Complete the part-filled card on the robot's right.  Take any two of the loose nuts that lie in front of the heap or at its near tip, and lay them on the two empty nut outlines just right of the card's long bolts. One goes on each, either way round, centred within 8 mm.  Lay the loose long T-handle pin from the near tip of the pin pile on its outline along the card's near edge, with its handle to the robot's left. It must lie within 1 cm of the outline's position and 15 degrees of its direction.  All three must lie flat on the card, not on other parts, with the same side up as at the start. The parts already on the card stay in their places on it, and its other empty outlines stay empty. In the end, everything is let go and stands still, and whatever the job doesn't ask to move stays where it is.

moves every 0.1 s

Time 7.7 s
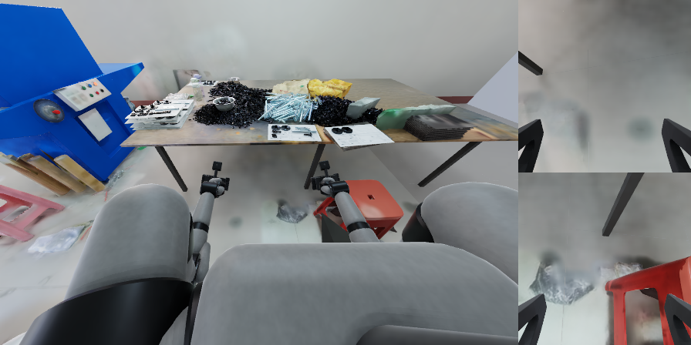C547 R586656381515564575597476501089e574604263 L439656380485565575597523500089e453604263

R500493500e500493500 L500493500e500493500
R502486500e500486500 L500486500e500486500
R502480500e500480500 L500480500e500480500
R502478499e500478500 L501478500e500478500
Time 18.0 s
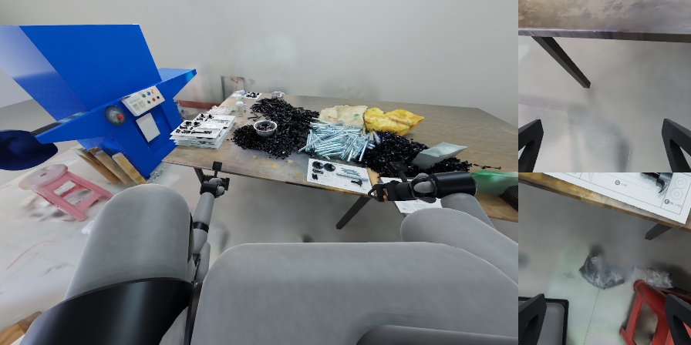C547 R624628336496586550600501506089e604591236 L439656380485565575597523500089e453604263

B520503509
B520503509
B519503509
B519503509
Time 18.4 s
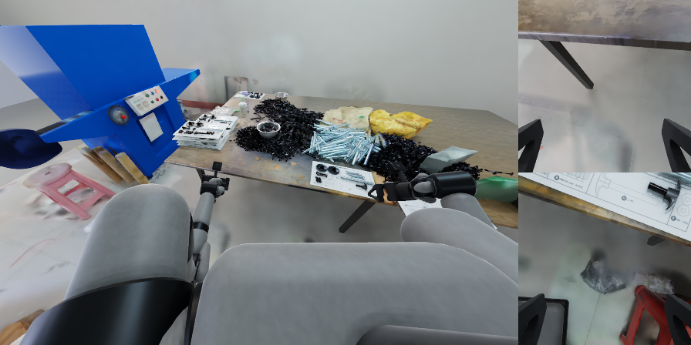C547 R624628336496586550600501506089e604591236 L439656380485565575597523500089e453604263

B519503509
B520503509
B520503509
B520503509
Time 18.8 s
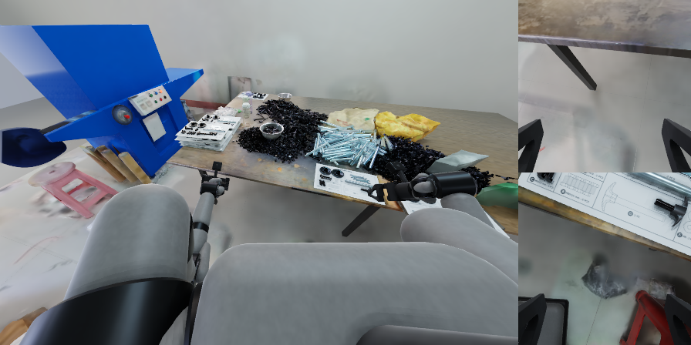C547 R624628336496586550600501506089e604591236 L439656380485565575597523500089e453604263

B520503509
B519503509
B519503509
B519503509
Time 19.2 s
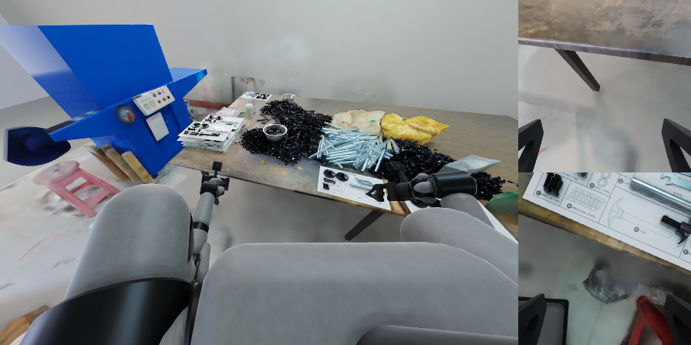C547 R624628336496586550600501506089e604591236 L439656380485565575597523500089e453604263

B520503509
B520503509
B520503509
B520503509
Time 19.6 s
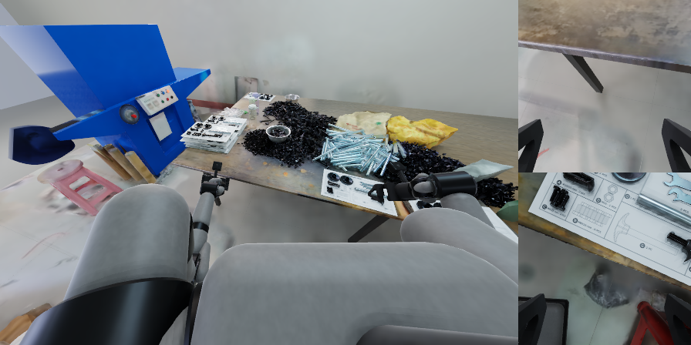C547 R624628336496586550600501506089e604591236 L439656380485565575597523500089e453604263

B520503509
B520503509
B519503509
B519503509
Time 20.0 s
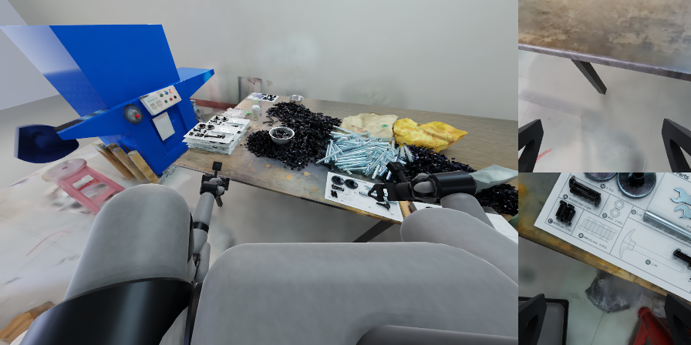C547 R624628336496586550600501506089e604591236 L439656380485565575597523500089e453604263

B519503510
B520503509
B520503509
B520503509
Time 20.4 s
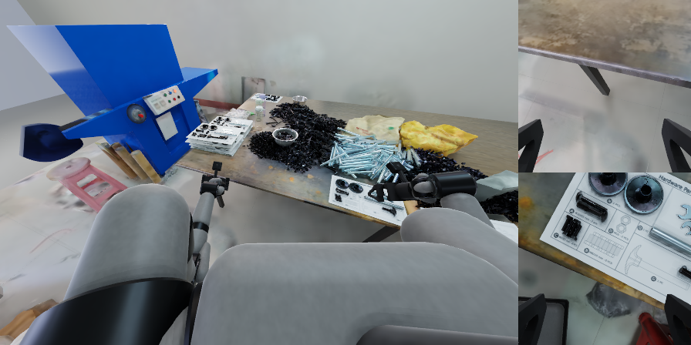C547 R624628336496586550600501506089e604591236 L439656380485565575597523500089e453604263

B520503509
B520503509
B520503509
B519503509
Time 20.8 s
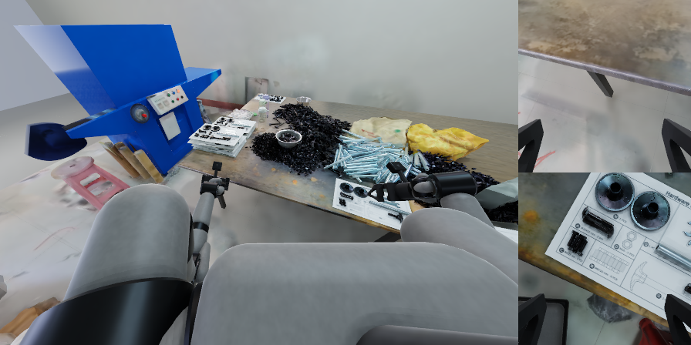C547 R624628336496586550600501506089e604591236 L439656380485565575597523500089e453604263

B519503509
B519503509
B520503509
B520503509
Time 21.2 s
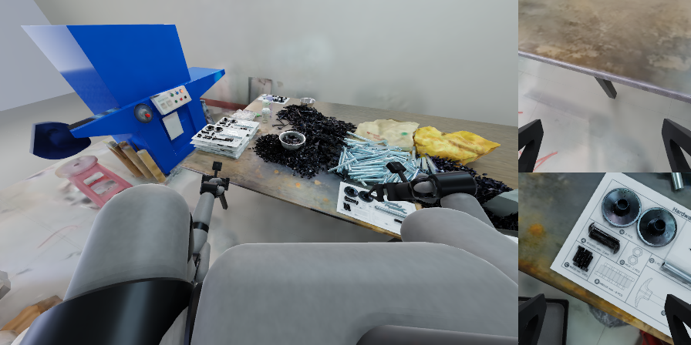C547 R624628336496586550600501506089e604591236 L439656380485565575597523500089e453604263

B520503509
B520502509
B519502509
B519502509
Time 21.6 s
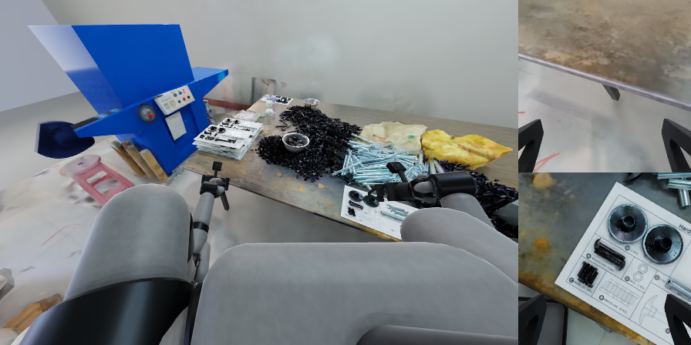C547 R624628336496586550600501506089e604591236 L439656380485565575597523500089e453604263

B519503509
B520503509
B520503509
B520503509
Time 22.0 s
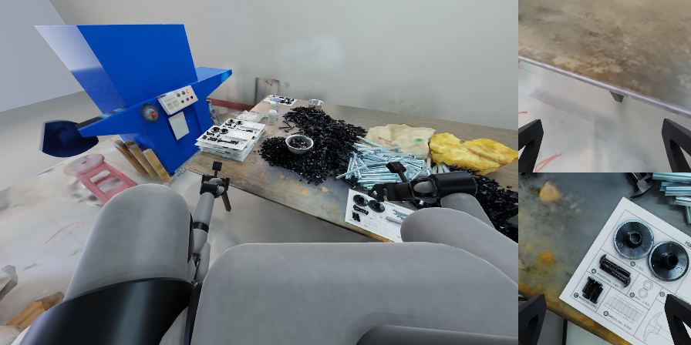C547 R624628336496586550600501506089e604591236 L439656380485565575597523500089e453604263

B520503509
B520503509
B520503509
B520503509
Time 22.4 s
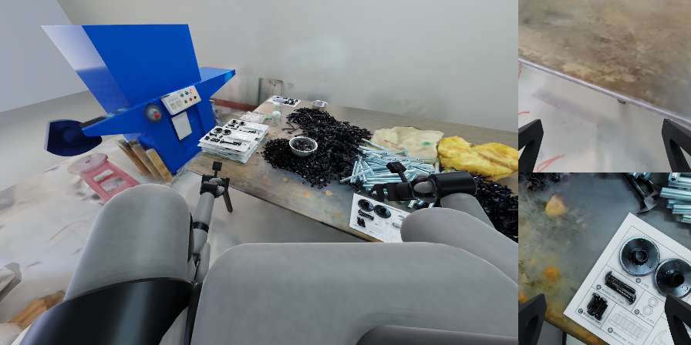C547 R624628336496586550600501506089e604591236 L439656380485565575597523500089e453604263

B519503509
B519503509
B519502509
B520502509
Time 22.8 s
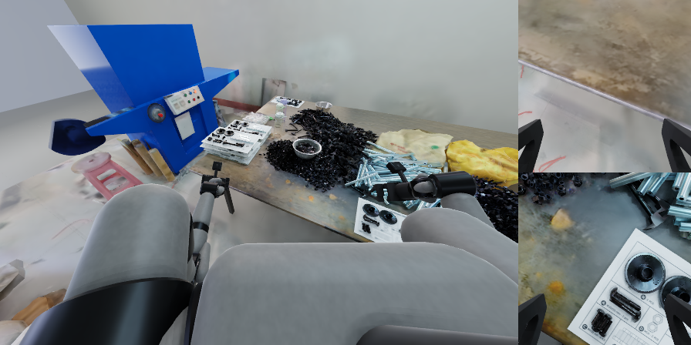C547 R624628336496586550600501506089e604591236 L439656380485565575597523500089e453604263

B520502509
B520503509
B520503509
B520503509
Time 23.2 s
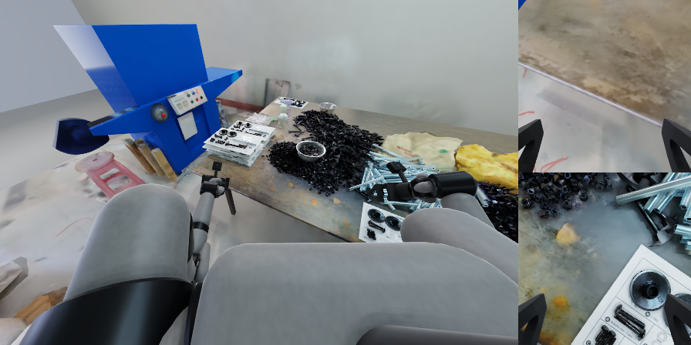C547 R624628336496586550600501506089e604591236 L439656380485565575597523500089e453604263

B520503509
B519503509
B519503509
B519503509
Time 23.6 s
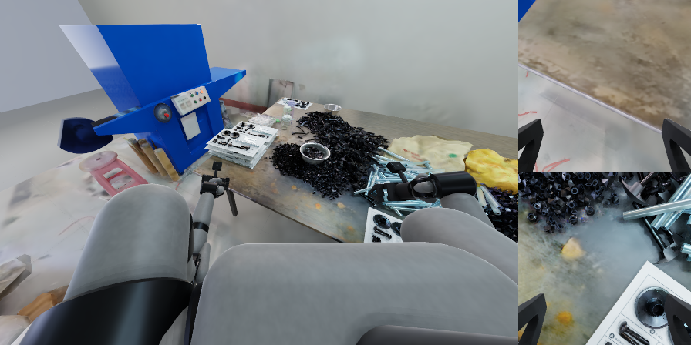C547 R624628336496586550600501506089e604591236 L439656380485565575597523500089e453604263

B520502509
B520502509
B520502509
B520503509
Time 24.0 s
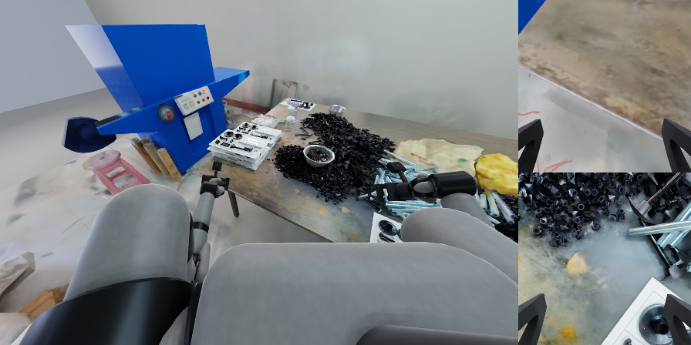C547 R624628336496586550600501506089e604591236 L439656380485565575597523500089e453604263

B520503509
B519503509
B519503509
B519503509
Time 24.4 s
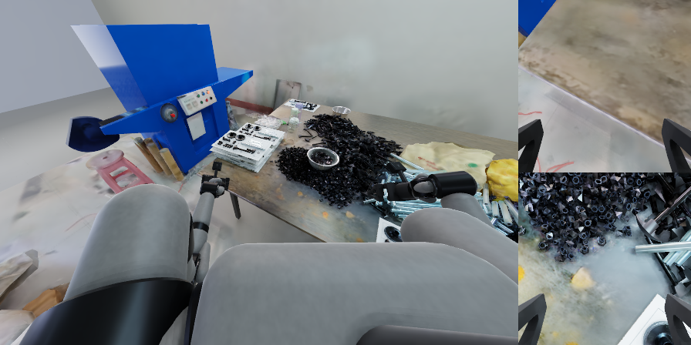C547 R624628336496586550600501506089e604591236 L439656380485565575597523500089e453604263

B520503509
B520502510
B520502509
B520502509
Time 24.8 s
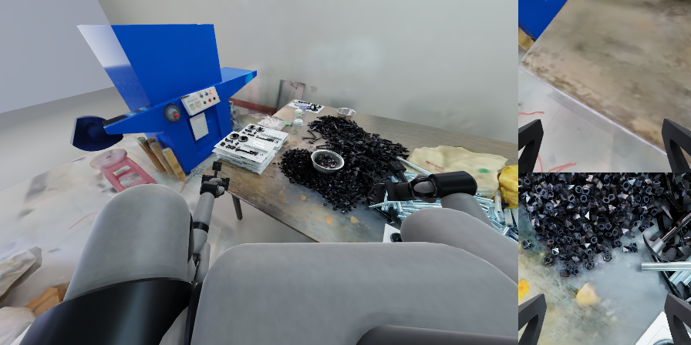C547 R624628336496586550600501506089e604591236 L439656380485565575597523500089e453604263

B520503509
B520503509
B515502506
B510501504
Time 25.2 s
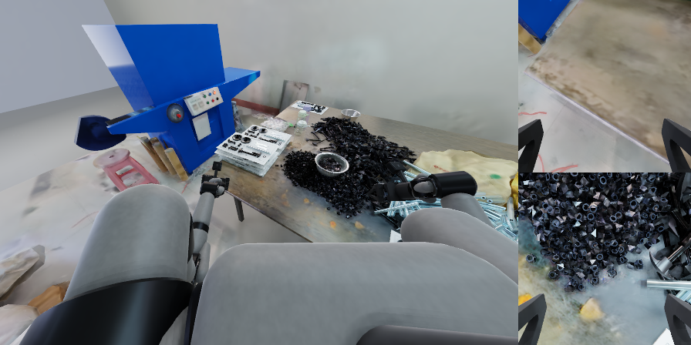C547 R624628336496586550600501506089e604591236 L439656380485565575597523500089e453604263

hold
hold
hold
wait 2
R492505500499501500491
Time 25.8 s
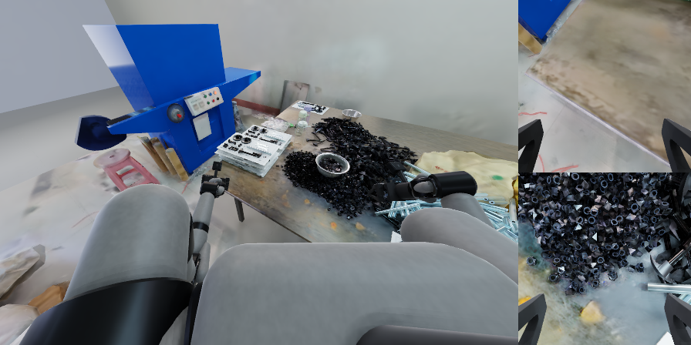C547 R624628336497586550600500506087e603592237 L439656380485565575597523500089e453604263

R484511501498503500491
R469521501495505500475
R462525502494507500481
R456527505494509501467
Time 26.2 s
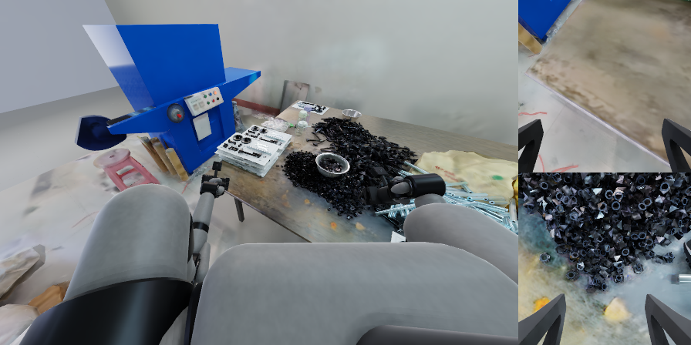C547 R612637336501590543600500498055e595598240 L439656380485565575597523500089e453604263

R454529505493511501478
R454528505493510502482
R459528504494509502500
R468526504495508501500
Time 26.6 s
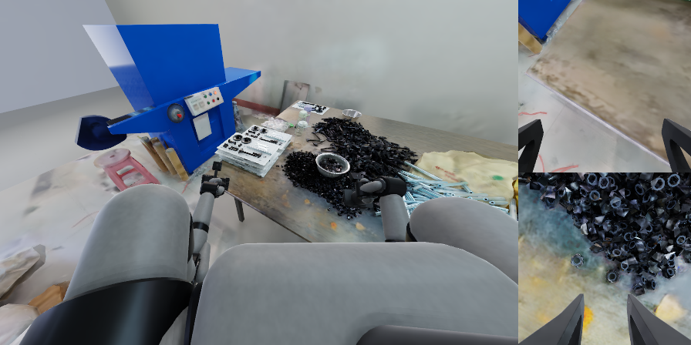C547 R596648337505594535599500485032e581606248 L439656380485565575597523500089e453604263

R470526504495506502500
R482522505496505501500
R489520506498503500500
R496515507
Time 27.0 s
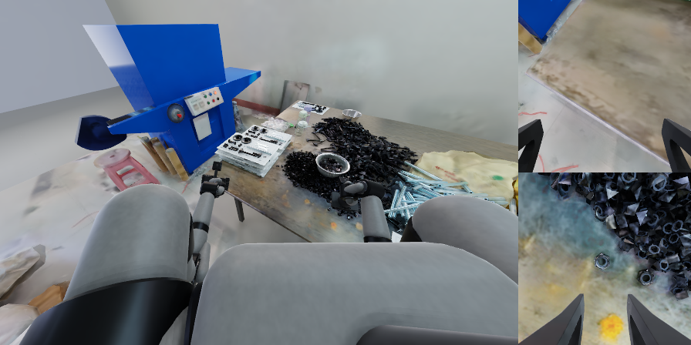C547 R589657338506595530598501479032e573609251 L439656380485565575597523500089e453604263

R499511505e492501504
R501505504e492501504
R497501503
R496499502
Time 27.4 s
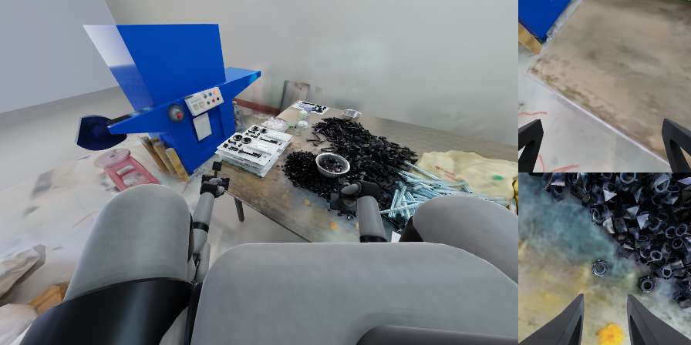C547 R590659339507595530598500479032e571609252 L439656380485565575597523500089e453604263

R497499501
R497499501
R499499501
hold
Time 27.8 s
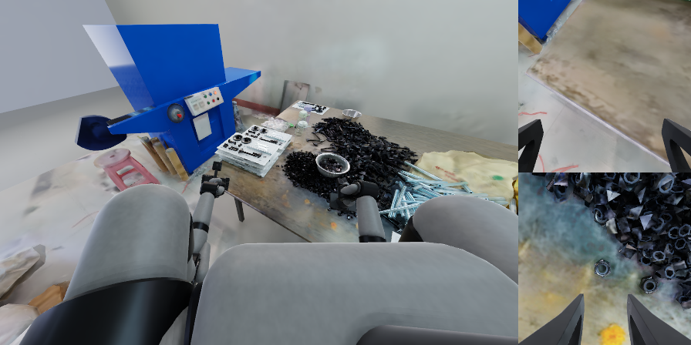C547 R590659339507595530598500479032e571609252 L439656380485565575597523500089e453604263

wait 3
R499505503
R499512505
R500517507
R502517506
